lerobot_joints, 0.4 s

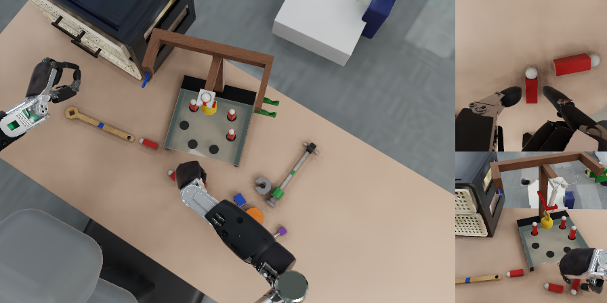R joints -78 -52 79 -101 28 18 40, 338 -108 26, 14 -9 -99, 53 85 0, 25, tips 23 26 159, 9 59 150, -2 34 79, -16 33 80, -26 24 71. L joints -37 48 -29 -88 8 33 27, 494 285 95, 80 -16 -58, 56 54 63, 0, tips -24 40 154, -10 48 144, 2 34 81, 17 32 80, 27 23 72. Camera 226 -231 1097, 21 8 -97, 39 -92 1
{"right_j1.pos": -77.9, "right_j2.pos": -51.5, "right_j3.pos": 79.2, "right_j4.pos": -101.0, "right_j5.pos": 27.7, "right_j6.pos": 18.4, "right_j7.pos": 40.3, "right_grip.pos": 24, "right_thumb_x.pos": 23.0, "right_thumb_y.pos": 25.6, "right_thumb_z.pos": 159.5, "right_index_x.pos": 9.2, "right_index_y.pos": 59.1, "right_index_z.pos": 149.8, "right_middle_x.pos": -1.9, "right_middle_y.pos": 33.9, "right_middle_z.pos": 79.2, "right_ring_x.pos": -16.1, "right_ring_y.pos": 33.2, "right_ring_z.pos": 79.7, "right_little_x.pos": -25.7, "right_little_y.pos": 24.4, "right_little_z.pos": 71.3, "left_j1.pos": -36.6, "left_j2.pos": 48.0, "left_j3.pos": -28.6, "left_j4.pos": -87.6, "left_j5.pos": 7.6, "left_j6.pos": 33.3, "left_j7.pos": 27.5, "left_grip.pos": 0, "left_thumb_x.pos": -23.9, "left_thumb_y.pos": 40.0, "left_thumb_z.pos": 154.5, "left_index_x.pos": -10.0, "left_index_y.pos": 47.9, "left_index_z.pos": 144.3, "left_middle_x.pos": 1.5, "left_middle_y.pos": 33.8, "left_middle_z.pos": 80.7, "left_ring_x.pos": 17.0, "left_ring_y.pos": 32.3, "left_ring_z.pos": 80.3, "left_little_x.pos": 26.5, "left_little_y.pos": 23.4, "left_little_z.pos": 71.8}

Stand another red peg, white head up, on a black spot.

{"right_j1.pos": -78.6, "right_j2.pos": -50.3, "right_j3.pos": 83.4, "right_j4.pos": -98.4, "right_j5.pos": 26.6, "right_j6.pos": 18.9, "right_j7.pos": 36.1, "right_grip.pos": 31, "right_thumb_x.pos": 23.0, "right_thumb_y.pos": 25.6, "right_thumb_z.pos": 159.5, "right_index_x.pos": 9.2, "right_index_y.pos": 59.1, "right_index_z.pos": 149.7, "right_middle_x.pos": -1.9, "right_middle_y.pos": 33.9, "right_middle_z.pos": 79.2, "right_ring_x.pos": -16.1, "right_ring_y.pos": 33.2, "right_ring_z.pos": 79.7, "right_little_x.pos": -25.7, "right_little_y.pos": 24.4, "right_little_z.pos": 71.3, "left_j1.pos": -36.6, "left_j2.pos": 48.0, "left_j3.pos": -28.6, "left_j4.pos": -87.6, "left_j5.pos": 7.6, "left_j6.pos": 33.3, "left_j7.pos": 27.5, "left_grip.pos": 0, "left_thumb_x.pos": -23.9, "left_thumb_y.pos": 39.4, "left_thumb_z.pos": 154.8, "left_index_x.pos": -10.0, "left_index_y.pos": 47.6, "left_index_z.pos": 144.1, "left_middle_x.pos": 1.5, "left_middle_y.pos": 33.8, "left_middle_z.pos": 80.7, "left_ring_x.pos": 17.0, "left_ring_y.pos": 32.3, "left_ring_z.pos": 80.3, "left_little_x.pos": 26.5, "left_little_y.pos": 23.4, "left_little_z.pos": 71.8}
